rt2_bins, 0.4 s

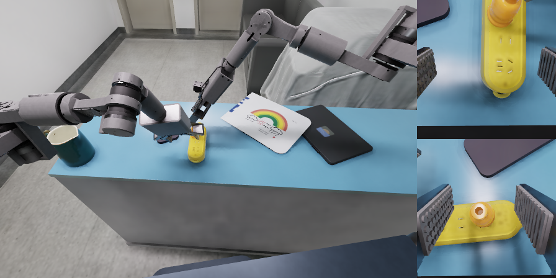R 555 -25 118, 9 51 -86, 96 -27 -6, 51. L 486 13 89, 41 -22 -89, -16 -97 17, 80. Base. Head -8 48. Camera 58 -7 556, 66 -9 -75, -14 -99 -1

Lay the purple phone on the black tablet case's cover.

0 155 143 131 145 178 63 89 175 184 143 69 173 139 0 128 128 128 128 128
